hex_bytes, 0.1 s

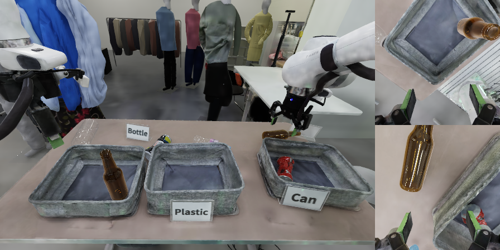R 410 378 546, 0 100 0, 52 0 -85, 87. L -327 254 307, 0 100 -1, 78 0 -63, 87. Camera 494, 1 56 83, 100 -3 0

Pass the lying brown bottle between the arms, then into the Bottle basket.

86078082D7FF7F988D0077A67967F3800800800000
